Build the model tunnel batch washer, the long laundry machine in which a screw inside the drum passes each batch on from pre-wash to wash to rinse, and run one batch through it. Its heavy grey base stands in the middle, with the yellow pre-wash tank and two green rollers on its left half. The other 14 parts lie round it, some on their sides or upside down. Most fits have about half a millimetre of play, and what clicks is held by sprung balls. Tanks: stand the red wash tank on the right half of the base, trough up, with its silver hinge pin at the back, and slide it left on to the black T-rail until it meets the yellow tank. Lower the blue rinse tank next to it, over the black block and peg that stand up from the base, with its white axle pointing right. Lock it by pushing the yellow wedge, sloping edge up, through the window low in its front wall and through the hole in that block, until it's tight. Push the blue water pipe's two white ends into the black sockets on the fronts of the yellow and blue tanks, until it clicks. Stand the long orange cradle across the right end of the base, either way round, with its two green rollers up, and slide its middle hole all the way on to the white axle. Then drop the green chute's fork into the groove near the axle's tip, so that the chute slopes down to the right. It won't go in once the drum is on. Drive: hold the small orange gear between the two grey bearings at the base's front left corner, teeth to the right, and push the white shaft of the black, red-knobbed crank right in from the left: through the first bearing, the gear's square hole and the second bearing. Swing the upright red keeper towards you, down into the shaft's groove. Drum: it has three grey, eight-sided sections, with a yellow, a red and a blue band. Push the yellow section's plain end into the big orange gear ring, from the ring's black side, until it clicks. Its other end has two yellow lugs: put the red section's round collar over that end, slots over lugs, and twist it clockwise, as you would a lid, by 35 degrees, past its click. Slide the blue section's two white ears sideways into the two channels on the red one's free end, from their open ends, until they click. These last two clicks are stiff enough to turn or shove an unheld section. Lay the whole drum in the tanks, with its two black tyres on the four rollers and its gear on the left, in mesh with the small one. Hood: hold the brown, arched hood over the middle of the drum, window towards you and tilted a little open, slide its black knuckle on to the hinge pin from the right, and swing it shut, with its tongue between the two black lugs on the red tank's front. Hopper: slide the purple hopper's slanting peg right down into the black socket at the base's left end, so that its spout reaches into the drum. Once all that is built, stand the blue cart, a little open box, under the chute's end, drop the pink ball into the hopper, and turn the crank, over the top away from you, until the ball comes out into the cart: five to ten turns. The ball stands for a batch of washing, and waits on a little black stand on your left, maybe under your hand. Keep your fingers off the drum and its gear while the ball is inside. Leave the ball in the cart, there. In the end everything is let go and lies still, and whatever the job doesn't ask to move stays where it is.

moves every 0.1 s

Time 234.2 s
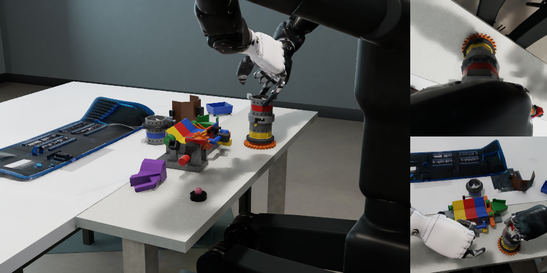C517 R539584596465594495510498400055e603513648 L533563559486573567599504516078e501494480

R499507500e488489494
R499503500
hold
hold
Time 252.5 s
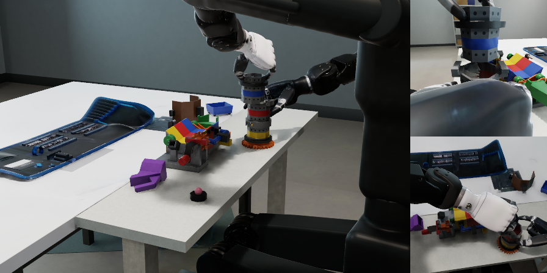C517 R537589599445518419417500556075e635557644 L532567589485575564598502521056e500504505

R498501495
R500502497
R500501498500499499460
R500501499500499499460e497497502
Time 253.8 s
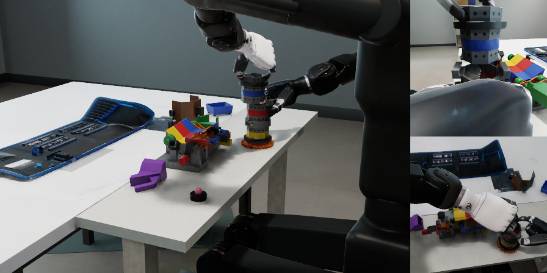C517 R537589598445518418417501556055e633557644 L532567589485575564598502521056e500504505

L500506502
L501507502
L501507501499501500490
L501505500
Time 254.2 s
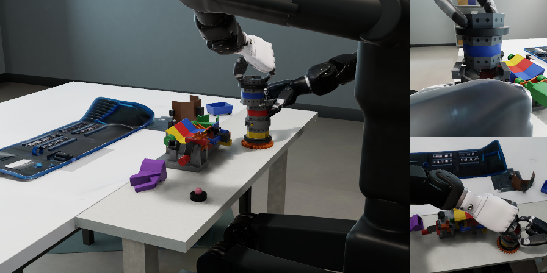C517 R537589598445518418417501556055e633557644 L532568590485575564598502521056e500506506

L501503499
L502500501
L504499504
L504499505500500500490
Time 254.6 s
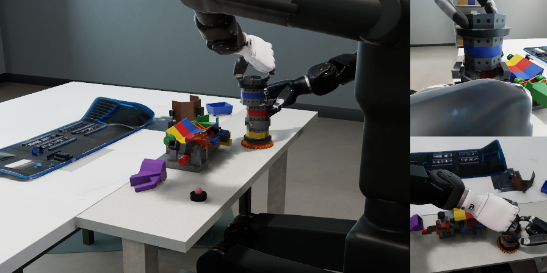C517 R536589598445518418417500556055e633557644 L532569591484575564598502521056e500506507

L505500503
L505501503e503495507
L505501503e503494508
L505500503
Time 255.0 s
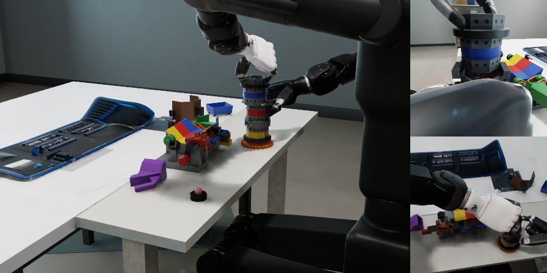C517 R536589598445518419417500556055e633557644 L533569592485575565598502521056e501505509

L504501503
L504501504
L503501503
L502501501
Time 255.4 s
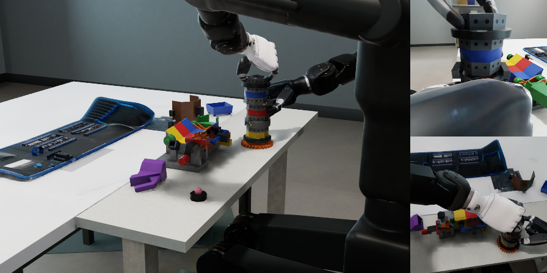C517 R536589598445518419417500556055e633557644 L534569593485575565598502521056e502505510

hold
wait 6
L501501501500503500490
L502502502501506500490
R500500499 L503502503501504500490
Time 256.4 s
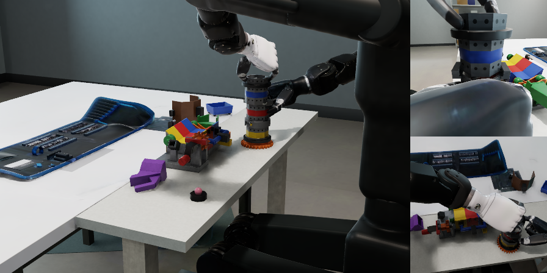C517 R536589598445518419417500556055e633557644 L535569594487575565598502518056e502505511

L503501504
R500500498e495494503 L504499505500499500490
R499500497e493493504 L506499505500497500490
R500501497 L506499505501497500490
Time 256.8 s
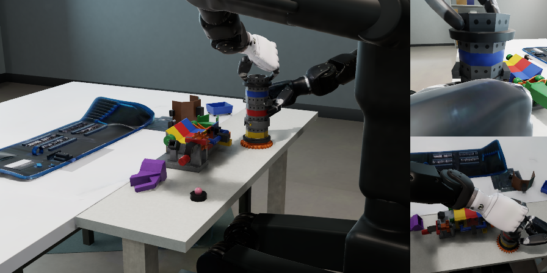C517 R536589598444518419418500557055e632556645 L535569595485575565598502520056e502505512

R500500497 L504499504501497500490
R500500497 L504499505
R501500497 L503499506
R500500497 L502500505500502500490
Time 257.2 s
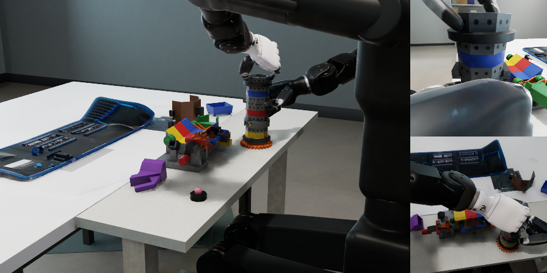C517 R536589598445519419417500556055e632555645 L536569596484574565598502522056e502505513

R500500496 L505501505500504500490
R500500496e495496502 L505500504501503500490
R500500495e495496502 L505501503
R501501494 L505501503
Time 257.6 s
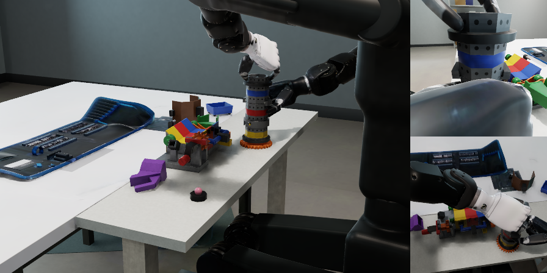C517 R536589598443518420418500557055e631554645 L536569597485575565598503520056e503505514

R501501494 L505501502
R501501494 L505501502
R501502494 L505500503
R501501494 L505501502
R501501494 L505501502
R501501494 L505501502
R501501494 L505501502
R501501494 L505501502
R501501494 L505501502
R501501494 L505501502
R502502494499498499530 L505501502500502500532
R501501494499498499530 L505501502500502500532
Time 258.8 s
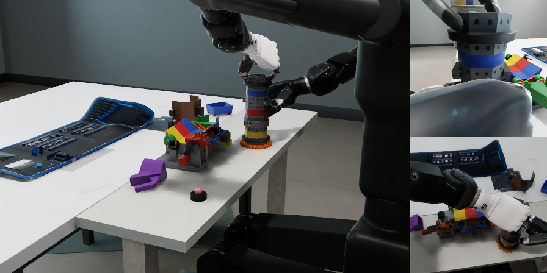C517 R536590597445518419417501556064e631554645 L536569597485575565598503520066e503505514

R501501494499498499520 L505501502500501500522
R499499501500500500505 L502499501501501499505
R500499502
R500499502
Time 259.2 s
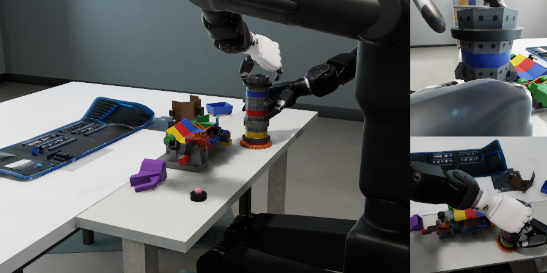C517 R536590596446518418417501555074e630555645 L537569597486575565598502518078e503506515

hold
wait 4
R500499507 L497496495
R501497513501501501500 L495492491
R508496523 L496482484499499501500
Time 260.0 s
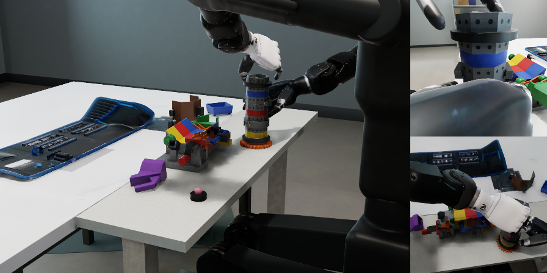C517 R537589598446518418416501555074e632552646 L537568595487575565598501518078e502505512

R516496529 L501475479
R514494544511499502500 L501468476500494489500
R509493555523496503500 L499467474501489477500
R492491554532492505460 L494482477500484469496
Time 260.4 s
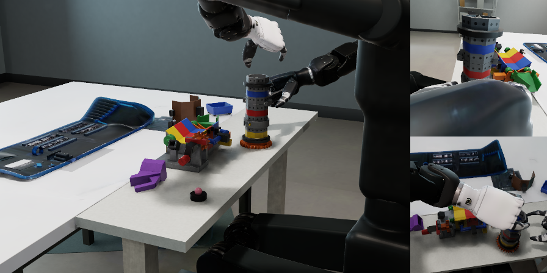C517 R541587614450533420414489549066e637544649 L538555587497576565594481527078e500501501

R476488547537489507460 L493499482497481465500
R465487538538487505466 L492511486495481463500
R460487534538486503484 L493515488495482462500
R455487532538487501495e457482500 L492518489495482462500
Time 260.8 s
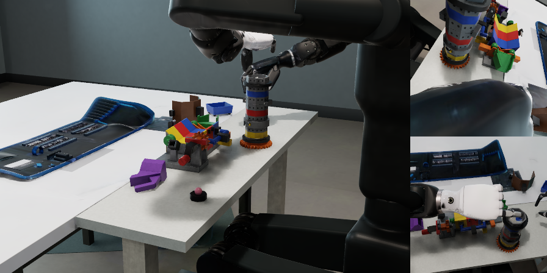C517 R530585630462571440408467519022e626534652 L535556584520575563562440550078e497514491

R453487531538488499500e454483497 L493520490495482462500
R452489529538489496500 L494522491495482462500
R451491527539491494500 L494523491495482462500
R449492525539493492500 L496525493494483462500
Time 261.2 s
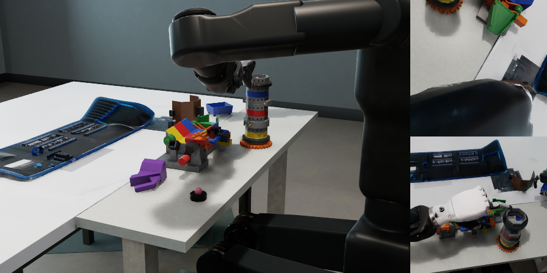C517 R517585643474594477404472492022e611528650 L532561582539564566517424563078e497528484

R448494523538495491500 L497526494494483462500
R448502522536499490500 L498527496494482462500
R450511520535502489500 L500529497494482462500
R465524510521501493500 L502531500493483463500
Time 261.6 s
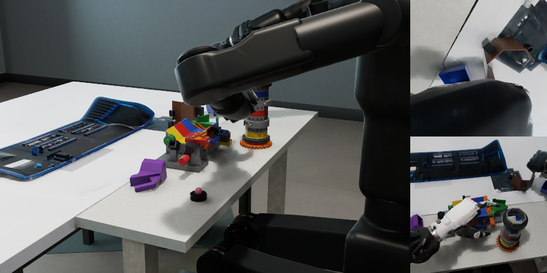C517 R498586658491595531401496484022e586525639 L527571581549544575454439565078e501546480

R479535499508499497500e473532473 L503533501493483463500
R494529498 L506539509492483465500
R502519497 L509545515491484466500
R501507496 L517534524494491479500
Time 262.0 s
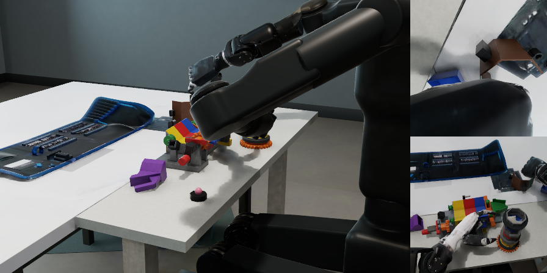C517 R496595658494594535401499485022e580532633 L527586585547530583420476554078e507561482

R499501498 L522523529497498492500
R499501498 L516510520500501497500
R499501498 L508501509
R499501498 L501499501e498497504
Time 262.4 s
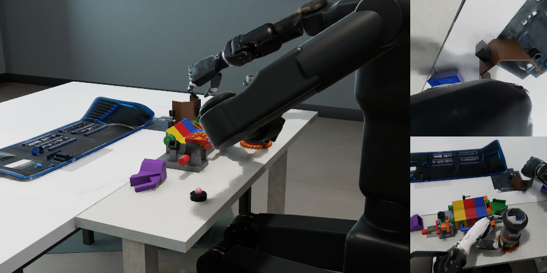C517 R496595658494593535401499485022e580532633 L532590591548529583418480554078e511567489

Le497496503
hold
L500498501
hold
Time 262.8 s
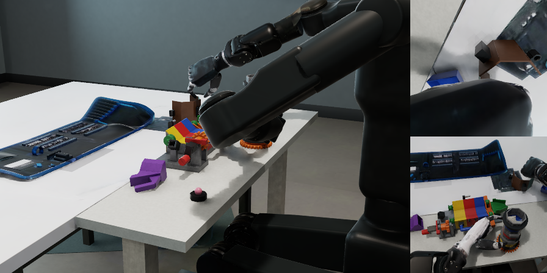C517 R496596658494593535401499484022e580532633 L532591591548529583418480554078e510566490

hold
hold
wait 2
L503501505
L505502509
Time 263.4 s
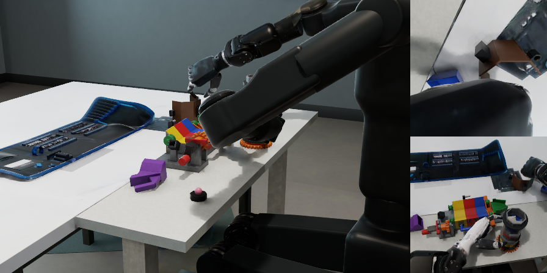C517 R496596658494593535401499484022e580532633 L531591591548529583418481554078e510566490

L506502510
L506502509
L504502506
L503502506e499497511
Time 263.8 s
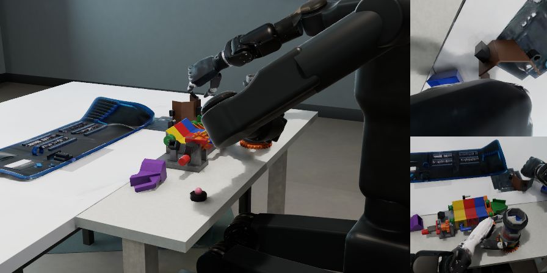C517 R496596658494593535401499484022e580532633 L533592595548529583418481554078e511567493

L504502507e499496512
L505500508
L505499507
L503500504
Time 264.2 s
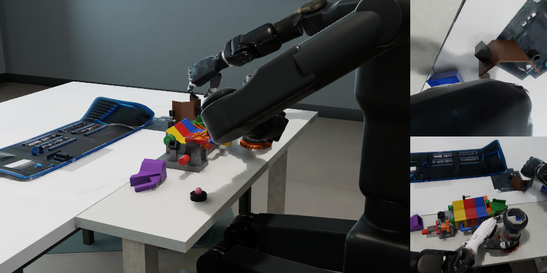C517 R496596658494593535401499484022e580532633 L534592597548529583418481554078e511566496

L502500502
L501500501500500500460
L501500500500500500460
L501500500500500500460
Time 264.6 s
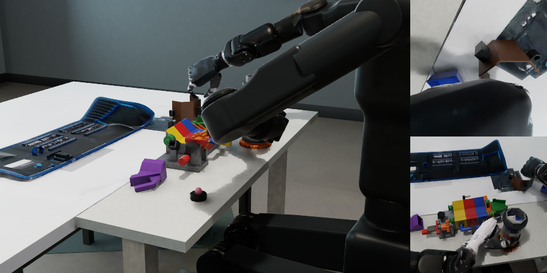C517 R496596658494593535401499484022e580532633 L534592597548529583418481554056e511567497

L501500500500500500460
L501500500500500500460
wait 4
L500484500
L500469499
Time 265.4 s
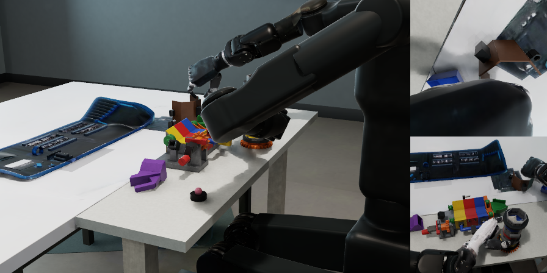C517 R496596658494593535401499484022e580532633 L536591597548530582418483554056e510563498

L492453497491502503490
L482445495483503506490
L473442495480506510490e463374526
L468444498478508513490
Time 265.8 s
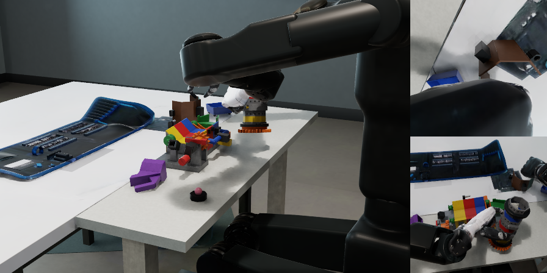C517 R496596658494593535401499484022e580532633 L531580593551553568421499561056e501536503

L464450498476507513490
L462454499477507513490e515378522
L460461500477506513490
L461466500477505513490
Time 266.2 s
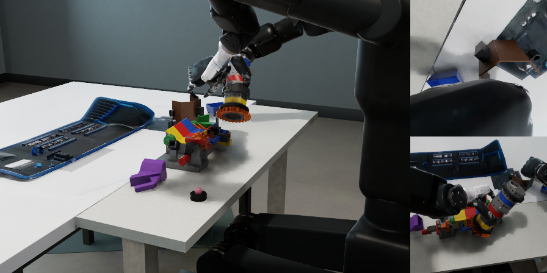C517 R496596658494593535401499484022e580532633 L520571589551576541426514565056e503498510

L464475499476506512490
L466481498475506512490
L465487497475506511490e540469540
L467492497474506510490
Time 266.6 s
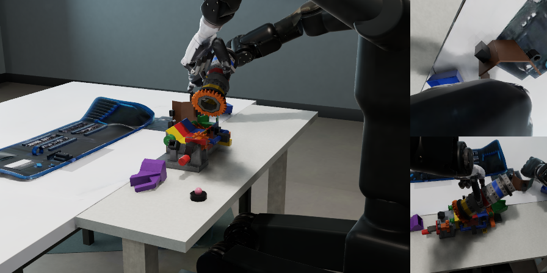C517 R496596658494593535401499484022e580532633 L506567585542591500429533562056e518480525

L468500496474506510490
L469508495473505509490
L473519495475504507490
L475527496477504506490
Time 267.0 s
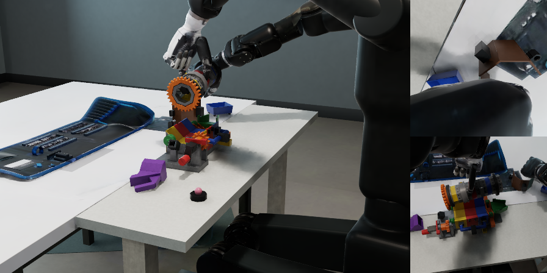C517 R496596658494593535401499484022e580532633 L493569583530589465428545552056e526487539

L485531495486502502490
L491531496495500500490
L497519495e489517497
L496505497e491507495
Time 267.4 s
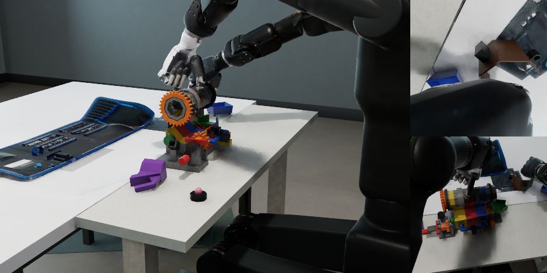C517 R496596658494593535401499484022e580532633 L491580581528585456429549550056e525498544

hold
L497498499
L497498498
L497498498
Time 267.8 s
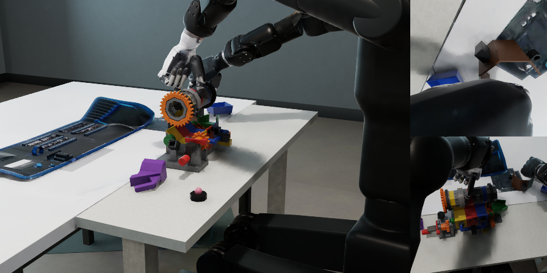C517 R496596658494593535401499484022e580532633 L491580582529585457429550549056e525499544

L498498498
hold
hold
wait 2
L501505501
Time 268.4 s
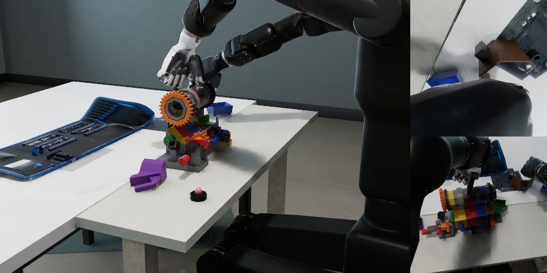C517 R496596658494593535401499484021e580532633 L490579581530585457428550549056e524499543

L502510502
L502513502500501500490
L502512502
L503512501
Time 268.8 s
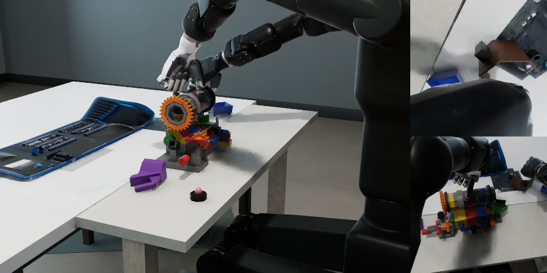C517 R496596658494593535401499484021e580532633 L490583581530585457428550548056e524501544

L504512500e495509498
L504511500e495508498
L505511501
L502508499
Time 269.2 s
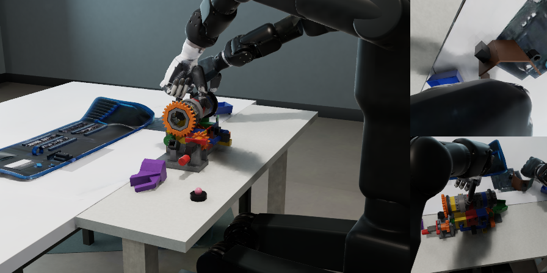C517 R496596658494593535401499484021e580532633 L492586581530585456429550549056e523503543

L502507499500500499490
L502505500
L500504502
L500504502501501500490
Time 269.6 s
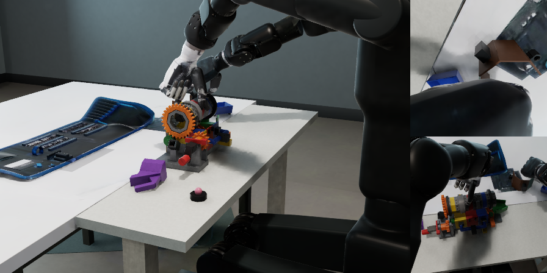C517 R496596658494593535401499484021e580532633 L491587581530585457428550548056e522504543

L501505501
L501507500
L500508501
L500506501
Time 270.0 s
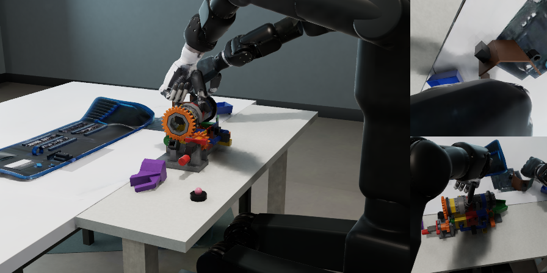C517 R496596658494593535401499484021e580532633 L491589580530585457428550548056e522505543

L500504502
L500502502
L501502502
L501502501
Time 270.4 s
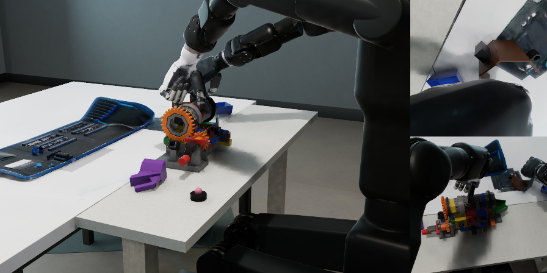C517 R496596658494593535401499484021e580532633 L491589580530585457428550548056e522506543

L501502501
L501502501
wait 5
L500503500
L500506500
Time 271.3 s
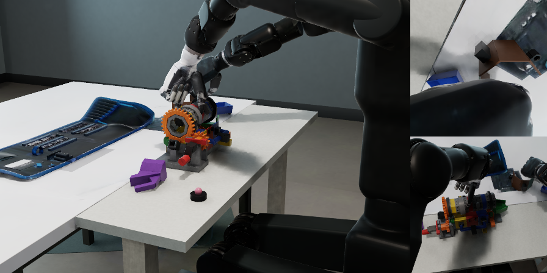C517 R496596658494593535401499484021e580532633 L491590581530585457429550549056e522506543

L500508499
L499508499
L499504499
hold
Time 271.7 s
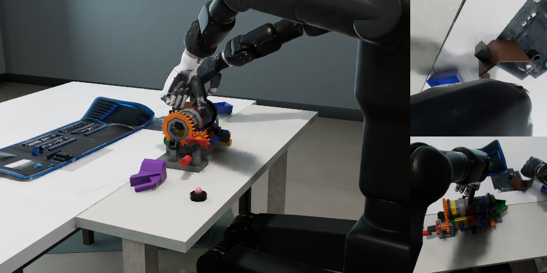C517 R496596658494593535401499484021e580532633 L491592581530585457429550549056e522508543

hold
hold
L499500500499500501519
L499500500499500501519
